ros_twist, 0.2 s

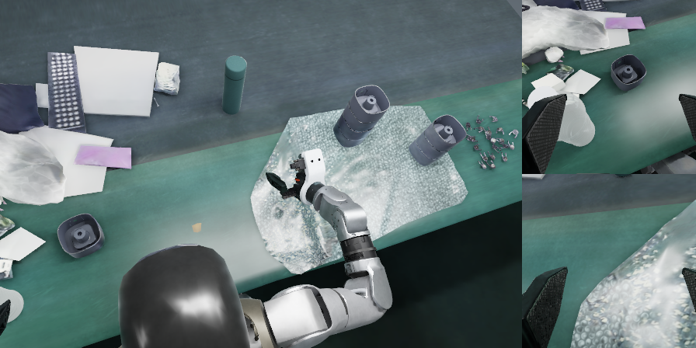R 308 -281 102, 81 24 -54, 11 -96 -27, 82. L 162 283 272, 76 -29 -58, -35 -94 0, 82. Camera 2 -4 865, 37 -26 -89, -32 -94 14

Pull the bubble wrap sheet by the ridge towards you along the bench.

right_twist: {linear: {x: -0.023, y: -0.125, z: -0.113}, angular: {x: -0.45, y: 0.63, z: -0.49}}
right_gripper: {position: 0.082}
left_twist: {linear: {x: 0.000, y: 0.000, z: 0.000}, angular: {x: 0.00, y: 0.00, z: 0.00}}
left_gripper: {position: 0.082}
